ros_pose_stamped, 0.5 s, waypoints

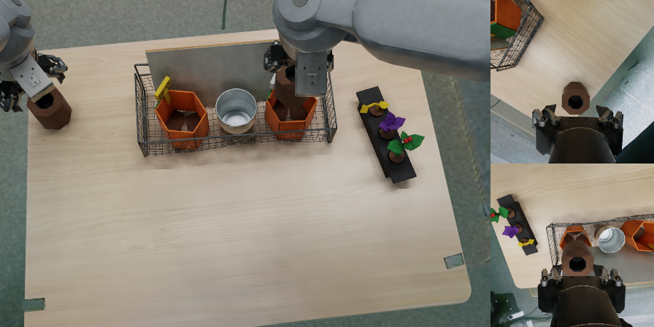R 564 -89 188, 25 -2 -97, 12 99 1, 64. L 611 368 97, 14 9 -99, -56 83 0, 83. Camera 100 46 1077, 33 -4 -94, -11 -99 0
right_pose: {position: {x: 0.5643, y: -0.0891, z: 0.1881}, orientation: {x: 0.059, y: 0.990, z: -0.004, w: 0.124}}
right_gripper: {position: 0.0639}
left_pose: {position: {x: 0.6109, y: 0.3678, z: 0.0969}, orientation: {x: -0.293, y: 0.952, z: 0.025, w: 0.080}}
left_gripper: {position: 0.0834}

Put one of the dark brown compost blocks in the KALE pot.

right_pose: {position: {x: 0.5610, y: -0.0897, z: 0.1470}, orientation: {x: 0.059, y: 0.991, z: -0.005, w: 0.122}}
right_gripper: {position: 0.0395}
left_pose: {position: {x: 0.6165, y: 0.3720, z: 0.0694}, orientation: {x: -0.295, y: 0.952, z: 0.025, w: 0.083}}
left_gripper: {position: 0.0835}
